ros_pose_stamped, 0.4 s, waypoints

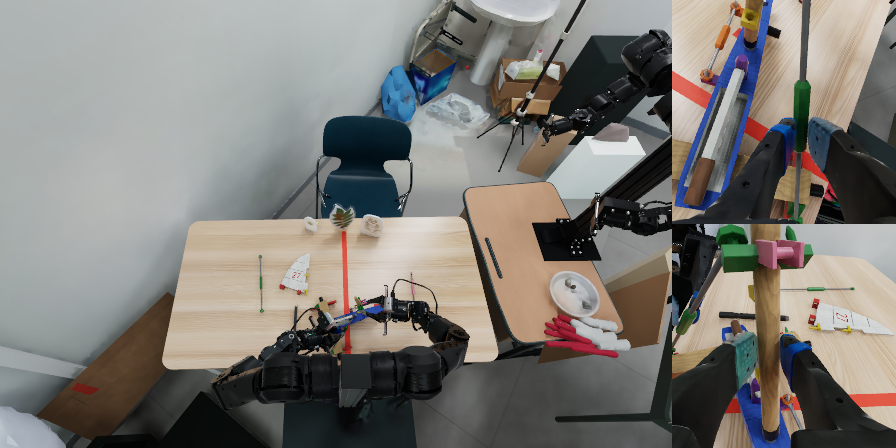R 246 -61 148, 13 99 -6, 99 -13 8, 13. L 170 9 121, 25 -82 -52, -86 -44 28, 9. Camera -97 46 1329, 49 -3 -87, -4 -100 1
right_pose: {position: {x: 0.2457, y: -0.0613, z: 0.1482}, orientation: {x: -0.528, y: -0.501, z: -0.533, w: 0.432}}
right_gripper: {position: 0.0131}
left_pose: {position: {x: 0.1701, y: 0.0087, z: 0.1207}, orientation: {x: 0.775, y: -0.396, z: 0.343, w: 0.353}}
left_gripper: {position: 0.0087}

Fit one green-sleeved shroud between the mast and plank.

right_pose: {position: {x: 0.2457, y: -0.0613, z: 0.1483}, orientation: {x: -0.528, y: -0.501, z: -0.534, w: 0.432}}
right_gripper: {position: 0.0000}
left_pose: {position: {x: 0.1716, y: 0.0035, z: 0.1181}, orientation: {x: 0.776, y: -0.396, z: 0.343, w: 0.352}}
left_gripper: {position: 0.0000}
